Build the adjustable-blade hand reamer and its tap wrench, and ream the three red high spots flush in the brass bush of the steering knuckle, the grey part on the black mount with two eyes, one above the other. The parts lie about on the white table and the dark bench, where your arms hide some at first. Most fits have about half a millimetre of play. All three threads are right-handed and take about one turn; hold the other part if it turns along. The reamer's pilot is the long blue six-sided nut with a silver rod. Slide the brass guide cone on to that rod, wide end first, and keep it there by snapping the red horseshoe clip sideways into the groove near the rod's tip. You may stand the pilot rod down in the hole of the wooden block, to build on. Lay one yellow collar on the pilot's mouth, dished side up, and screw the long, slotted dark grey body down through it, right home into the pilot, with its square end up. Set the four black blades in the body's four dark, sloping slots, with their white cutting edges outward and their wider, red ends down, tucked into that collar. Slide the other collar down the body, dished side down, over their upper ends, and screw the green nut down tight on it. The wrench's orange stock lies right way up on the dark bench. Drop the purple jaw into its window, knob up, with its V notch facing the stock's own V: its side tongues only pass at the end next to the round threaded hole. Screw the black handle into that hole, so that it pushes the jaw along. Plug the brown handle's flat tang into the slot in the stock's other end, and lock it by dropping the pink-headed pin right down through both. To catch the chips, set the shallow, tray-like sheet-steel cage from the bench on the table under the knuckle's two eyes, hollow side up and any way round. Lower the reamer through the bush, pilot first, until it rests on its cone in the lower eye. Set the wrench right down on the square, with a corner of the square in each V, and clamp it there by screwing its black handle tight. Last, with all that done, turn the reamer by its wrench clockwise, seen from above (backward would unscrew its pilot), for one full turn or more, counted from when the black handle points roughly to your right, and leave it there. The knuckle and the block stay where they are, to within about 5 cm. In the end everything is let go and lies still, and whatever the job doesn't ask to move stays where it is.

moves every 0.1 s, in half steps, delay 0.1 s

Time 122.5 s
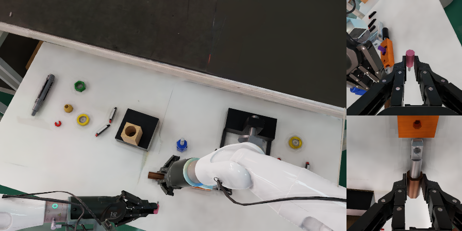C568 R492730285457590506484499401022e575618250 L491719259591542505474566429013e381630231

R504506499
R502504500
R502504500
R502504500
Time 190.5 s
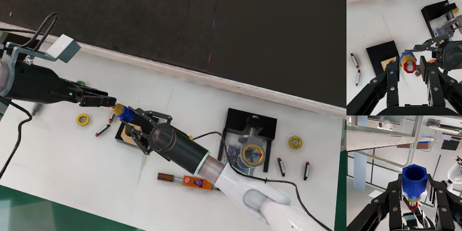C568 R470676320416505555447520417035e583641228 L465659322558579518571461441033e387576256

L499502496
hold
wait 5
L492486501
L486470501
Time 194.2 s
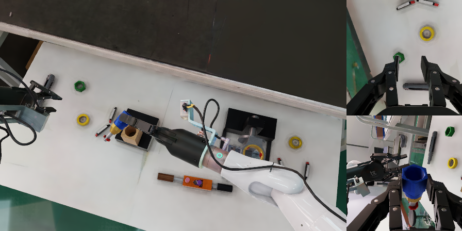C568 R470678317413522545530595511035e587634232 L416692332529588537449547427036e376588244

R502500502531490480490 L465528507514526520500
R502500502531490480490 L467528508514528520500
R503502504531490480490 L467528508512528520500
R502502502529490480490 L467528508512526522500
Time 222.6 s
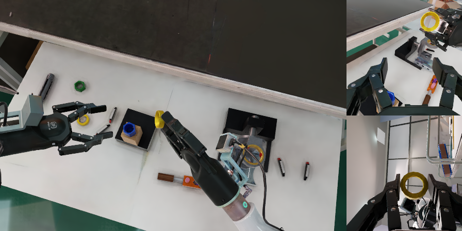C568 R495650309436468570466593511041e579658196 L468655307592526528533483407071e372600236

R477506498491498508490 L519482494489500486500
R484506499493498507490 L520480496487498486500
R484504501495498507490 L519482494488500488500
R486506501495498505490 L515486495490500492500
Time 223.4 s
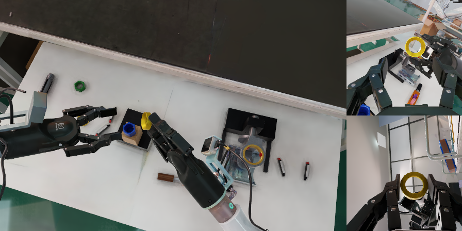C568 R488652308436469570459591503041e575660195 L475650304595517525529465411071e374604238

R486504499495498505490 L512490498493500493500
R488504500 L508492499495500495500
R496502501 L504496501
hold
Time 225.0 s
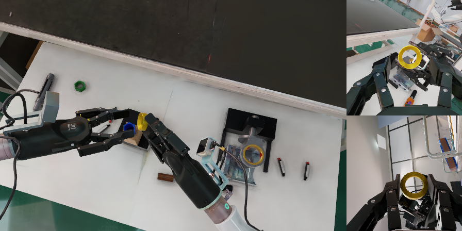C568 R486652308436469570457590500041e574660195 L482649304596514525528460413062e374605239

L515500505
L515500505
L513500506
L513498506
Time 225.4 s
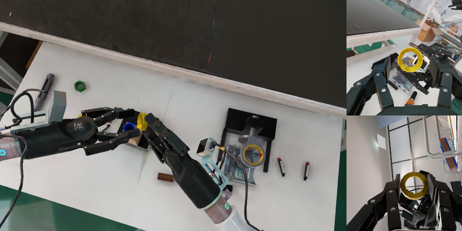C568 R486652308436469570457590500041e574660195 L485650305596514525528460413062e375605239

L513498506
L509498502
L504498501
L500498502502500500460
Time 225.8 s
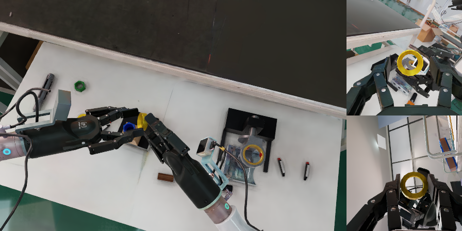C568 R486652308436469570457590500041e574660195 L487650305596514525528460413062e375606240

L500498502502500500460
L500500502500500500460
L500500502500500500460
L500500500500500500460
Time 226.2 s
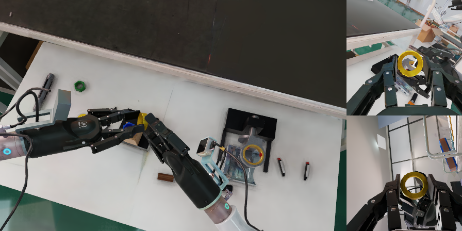C568 R486653308436469570457590500041e574660195 L487650306596513525528460413041e375606240

L500500500500500500460
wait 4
R500500500500500502516
R500500500500500502516
R498500500500500500514
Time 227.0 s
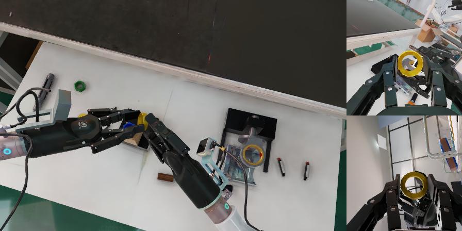C568 R486652308436469570456590501047e574661195 L487650306596513525528460413041e375606240

hold
hold
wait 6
R512506488
R525512473 L498500500
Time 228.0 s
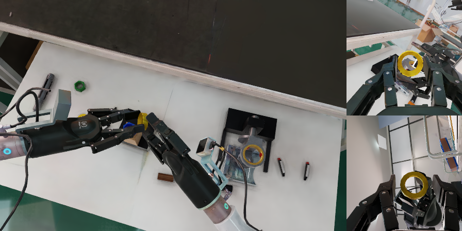C568 R486652308436469570456590501056e574661195 L487650306596513525528460413041e375606240

R533520467 L485500497
R532522465501500496500 L475498495500500502490
R521526480505500485500 L473512497503504514490
R507530493512500475500 L476524501506510523490
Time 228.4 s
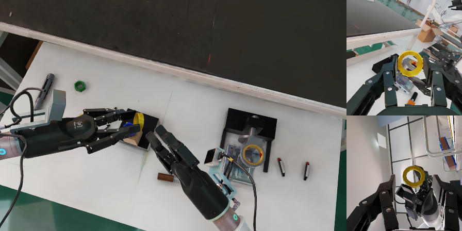C568 R491656301435470570459591501056e577659191 L484650305596515525529461413041e375605240

R499528504515500471500 L481532508508514531490
R494526509518498466500 L488538510509516535490
R492528512518498466500 L492538512509518535490
R492530514518498466500 L490540512509518535490
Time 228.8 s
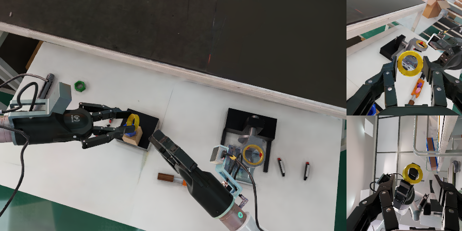C568 R490662302429477566480597512056e581657194 L480657307592535517528471408041e377599244

R490530512518496466500 L490540512509520535490
R490530512520496466500 L490540510507520535490
R492530512520496468500 L492538510506520533490
R490530510520496468500 L490538510508518531490
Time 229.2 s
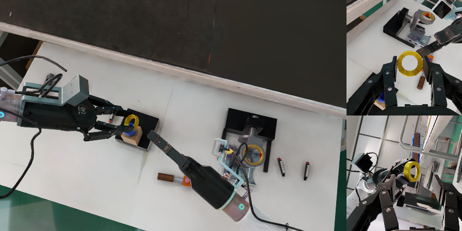C568 R488668304423486562503597526056e583655199 L478666309583556507521482404041e384593254

R490528512522496467500 L488538510506518533490
R490528512522494467500 L488540510507520535490
R492528512521494470500 L490538512508522533490
R494526511519494472500 L488540512506522533490
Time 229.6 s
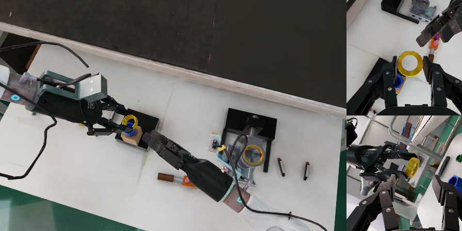C568 R486674306418495557524588541056e585653205 L476674312568574500511490401041e394586264

R492528512521494472500 L486540513506522533490
R492528514523492469500 L488538512506522533490
R488526512523490469500 L486540513506522533490
R488524512525490471500 L488538512506522533490
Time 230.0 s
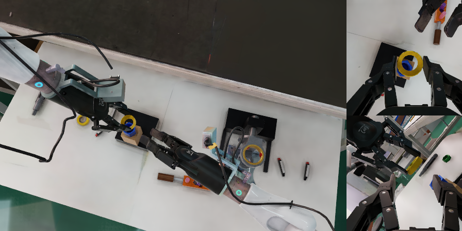C568 R484681307415505553539574555056e586650210 L473683314548588495498496400041e409582273

R488526512523492471500 L490538510506520529490
R488526510523490471500 L490536510506518523490
R488524510525488473500 L491530504503510514490
R490526512523488473500 L494524503501504506490
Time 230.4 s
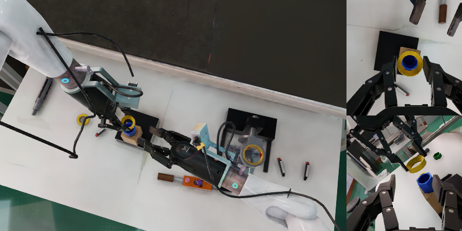C568 R482687309414515548548553570056e585648216 L472690316531595493485498401041e422580278

R485524509523488473500 L494514503
R488524512525488473500 L496506501
R488524512526488475500 L496502501
R488522512522488477500
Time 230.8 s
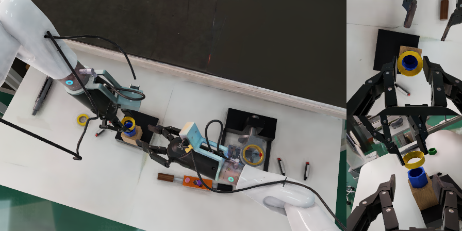C568 R480693311413524544550529582056e584645221 L471692316529595493484498401041e424581278

R489514508513492485500 L496500503
R491508508512494488500 L496500503
R493512505512494488500 L496500503
R493510505512492488500
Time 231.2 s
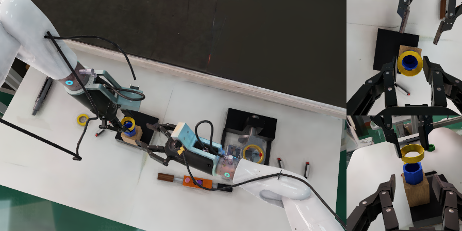C568 R479697312414530542547514587056e583644225 L471692316529595493484498401041e424581278

R493510505512492488500
R495504505507496493500
R494504503507496495500
R494508503511494492500
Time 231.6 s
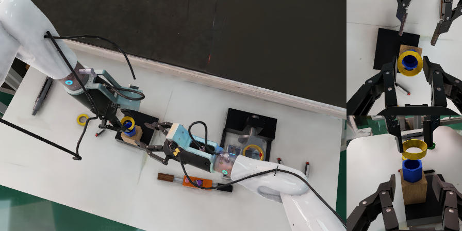C568 R478699313415533540544505590056e582643227 L471692316529595493484498401041e424581278

R494504503507496495500
R494498503
hold
hold
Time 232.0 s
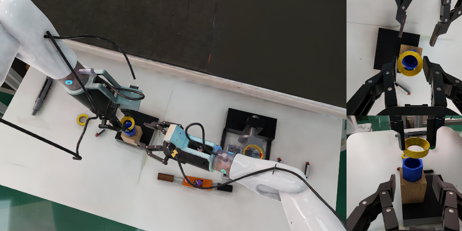C568 R477700313415534540542500591056e581642228 L471692316529595494484498401041e424581278

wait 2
R489502504500500500495
R479508508500502498495
R473508509
R475506507
R481506506
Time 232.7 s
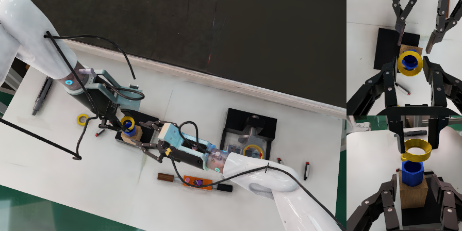C568 R474701315415535540543500590052e578643230 L471692316529595494484498401041e424581278

R483504505
R485504507
R485504507
R490500502
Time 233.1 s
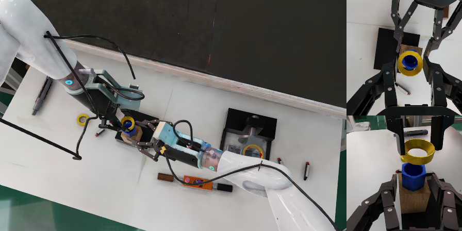C568 R471703316416535540543500590052e575644231 L471692316529595494484498401041e424581278

R490498502
R489502504
R491500504
R494496501
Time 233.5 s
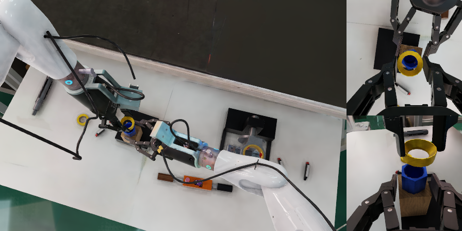C568 R469703317416535540543500590052e573644232 L471692316529595494484498401041e424581278

R500496502500500502460
R500498500500500500460
R498498500498500500461
R500498500500500500467
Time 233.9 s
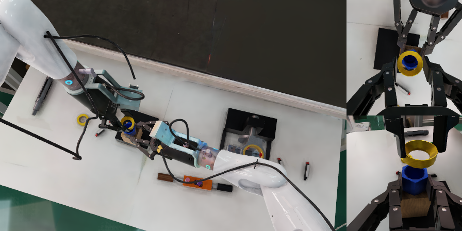C568 R469703317415535540543500590035e573644232 L471692316529595494484498401041e424581278

R498498500500500502466
R498498500500500502466
hold
hold
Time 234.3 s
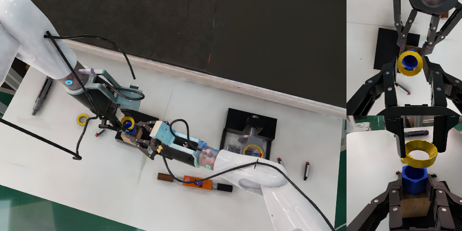C568 R469703317415535540543500590035e573644232 L471692316529595494484498401041e424581278

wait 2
L500506498
L501512496500500498490
L501514496
L501516496499498496490
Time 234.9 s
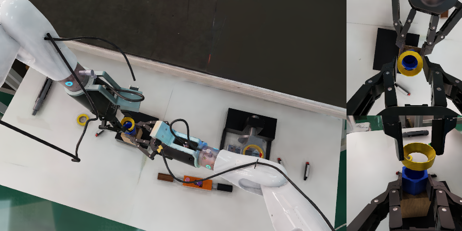C568 R469703317415535540543500590035e573644232 L471693316529595493484498401041e423582278

L504514497
L502514498501500496490
L504512497
L502510498
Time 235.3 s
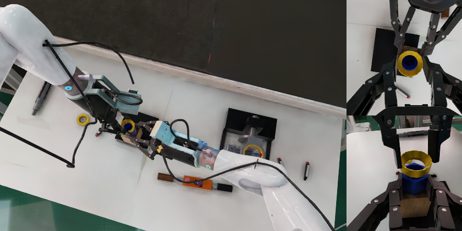C568 R469703317415535540543500590035e573644232 L470696315531595494484499401041e420583277

L504506499
L502504502
hold
hold
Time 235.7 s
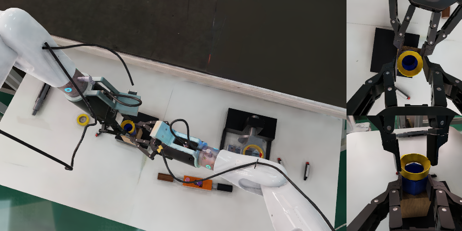C568 R469703317415535540543500590035e573644232 L470697315531595494484499401041e420584277

L504500499
L504500499
hold
L502500498498500498514
L502500498500500498512
L502500498500498500510
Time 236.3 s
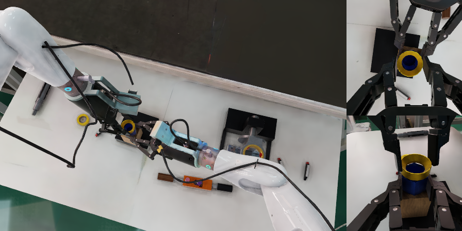C568 R469703317415535540543500590035e573644232 L471697315532594493484499401045e420584277

hold
L497500505
hold
hold
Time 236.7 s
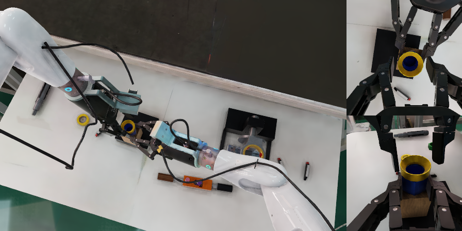C568 R469703317415535540543500590035e573644232 L471697316532594494485499401051e420584277

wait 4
L494482499
L488464500
L481458508502502500500
L478462510504504497500
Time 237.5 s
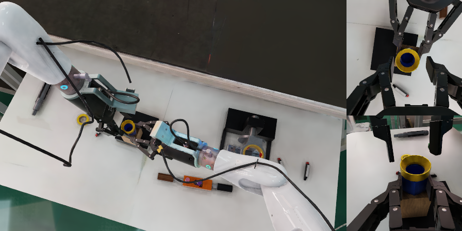C568 R469703317415535540543500590035e573644232 L469693315532595494484499401051e418582277

L461482511509514494500
L448500516515522493500
L438516516517524495500
L440522517521526494500
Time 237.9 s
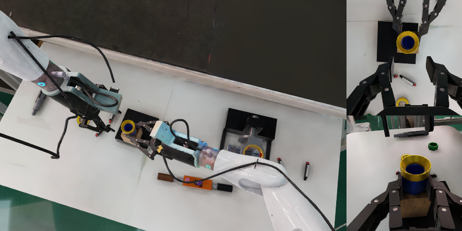C568 R469703317415535540543500590035e573644232 L460691317534594496471507405051e412582274

L436524518523526494500
R500498500502500498490 L435524520524526496500
L460514514514514497500
L462514513514514497492
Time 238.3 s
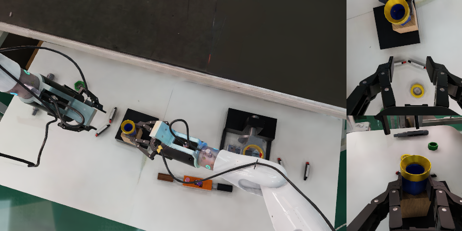C568 R469703317416535540543500590035e573644232 L447696320537593504454522414051e400586269

L449518520524524498492
R500498500502500500490 L432524519525522501495
L438522518525522501500
L441520519527524503500
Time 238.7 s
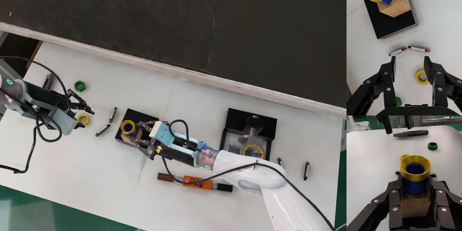C568 R469703317416535541543499590035e573644232 L437700323539591511440534428045e392589263

Re507492505 L436522518527522505500
Re507492505 L438522518525522505500
L440520517524522508500
L441520519526520509500
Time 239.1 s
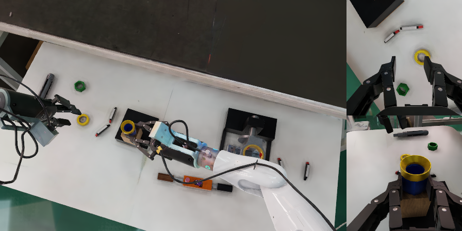C568 R469703317416535541543498590035e574643232 L424705326538590521426544448045e385593256

L441520519529522511500
L440520515525520512500
L444518519523518512500
L445518521525520514500
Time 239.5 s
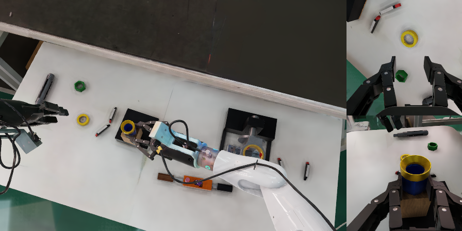C568 R469703317416535541543499590035e574643232 L412710329535588531415544470045e379597249

L440518517526520518500
L440520517524520520500
L441518519524520520500
L442518517522518520500
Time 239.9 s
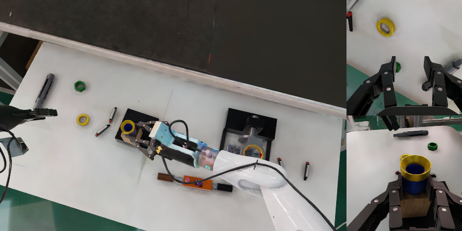C568 R469703317416535541543499590035e574643232 L400715333530586541407535493045e376599243

L444518515518518521500
L448516516518518521500
L450514518518514519500
L463510511511508514500
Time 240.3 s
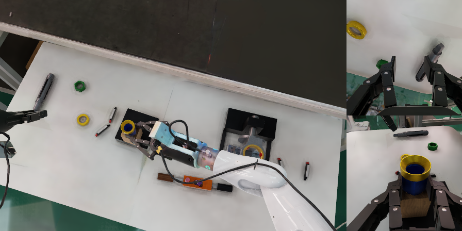C568 R469703317416535541543499590035e574643232 L388719336523584549403520512045e374602239

L471506509508506513500
L476504511509508515500
L475506507508506513500
L479506508506506509500
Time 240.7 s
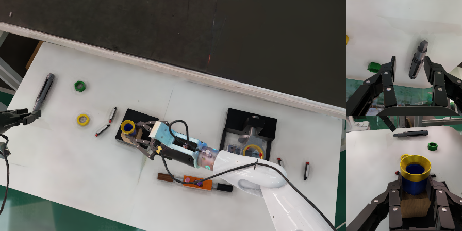C568 R469703317416535541543499590035e574643232 L383721337518583553402509518045e373603237

L481504506505504507500
L485500509505504507500
L487502507503504506500
L483500509505504507500
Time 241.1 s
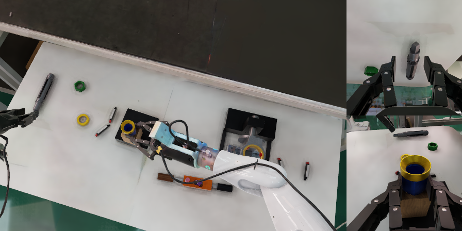C568 R469703317416535541543499590035e574643232 L379722338515582555403503522045e373604236

L489502504505502505500
L496500503
Re505492505 L495496505
Re505492505 L497496505
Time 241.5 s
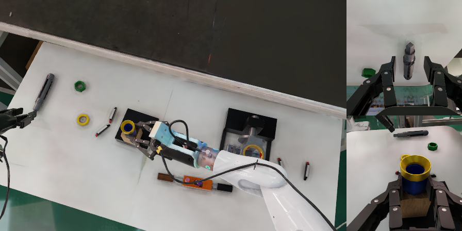C568 R469703317416535541543498590035e574643232 L378723339514581557403500524045e373605236

L499498504
L498498502
hold
hold
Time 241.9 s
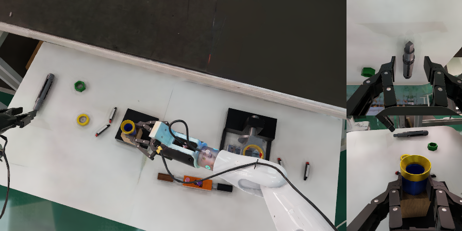C568 R469703317416535541543499590035e575642233 L377722339514581557403500524045e373605236

hold
L502510510
L503520518
L510526521
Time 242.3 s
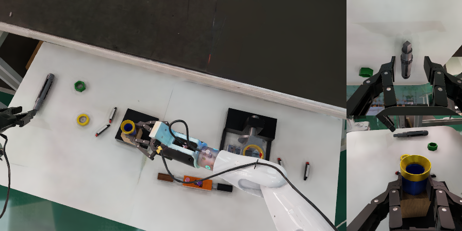C568 R469703317416535541543499590035e575642233 L377723340513581557403499524045e374606237

L512526518
L508520513
L508518509
L506516509
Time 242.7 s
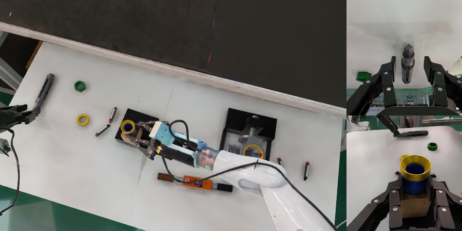C568 R469703317416535541543499590035e575642233 L378728344513581557403499524045e377611241

L508514509
L505512507498502498500
L505510505
L505508507
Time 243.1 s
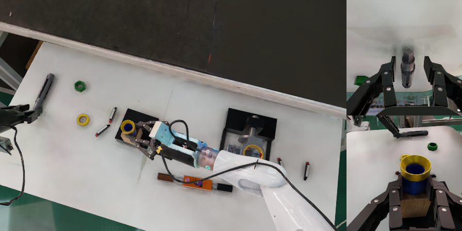C568 R469703317416535541543499590035e575642233 L378731345514581556403500524045e380614244

L508508509
L505508505
L504506501
hold
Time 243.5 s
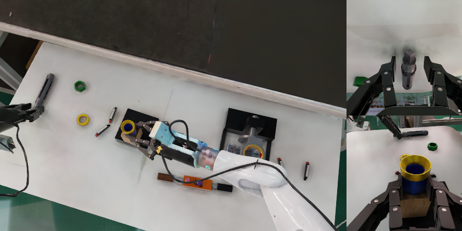C568 R469703317416535541543499590035e575642233 L379732347514581557403500524045e381616245

hold
hold
hold
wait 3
L500500500500500500460
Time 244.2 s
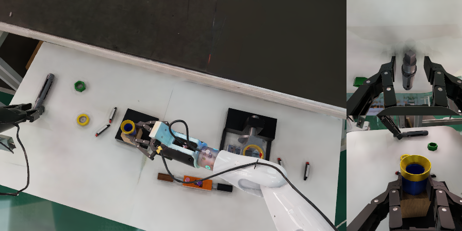C568 R469703317416535541543499590035e575642233 L379732347514581556403500524045e382616246

L500500500500500500460
L500500500500500500468
L500500500500500500480
L500500500500500500480
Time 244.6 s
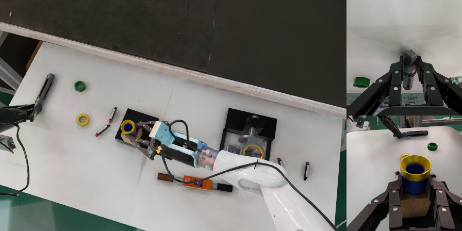C568 R469703317416535541543499590035e575642233 L379732347514581556403500524021e381616245

L500500500500500500480
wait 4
L502482500500498498490
L506466499
L512454500498492488490
L522454496496486480490
L537456489493482473490
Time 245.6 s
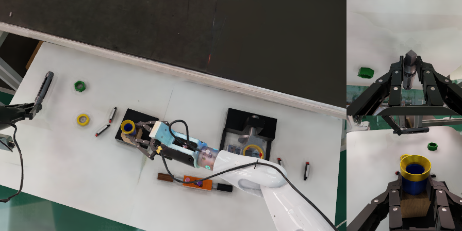C568 R469703317416535541543499590035e575642233 L382726346517581555402507520021e379611244

L542458488491482471490
L543458490488480470490
L547458489488480470490
L544458488489480472490
